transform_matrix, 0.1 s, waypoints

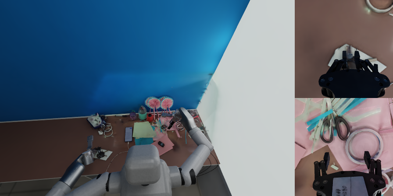R 508 -278 53, 11 23 -97, 90 -44 0, 70. L 300 424 94, 55 14 -82, 24 -97 0, 17. Camera -114 -8 1189, 67 -4 -74, -7 -100 -1
right matrix: 0.422 0.900 0.110 0.508 0.871 -0.436 0.226 -0.278 0.251 0.000 -0.968 0.053; gripper: 0.070
left matrix: 0.797 0.242 0.553 0.300 0.196 -0.970 0.142 0.424 0.571 -0.005 -0.821 0.094; gripper: 0.017

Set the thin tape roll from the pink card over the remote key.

right matrix: 0.423 0.900 0.108 0.510 0.869 -0.437 0.233 -0.280 0.256 -0.005 -0.967 0.047; gripper: 0.018
left matrix: 0.796 0.245 0.553 0.301 0.202 -0.970 0.139 0.423 0.570 0.001 -0.821 0.094; gripper: 0.016
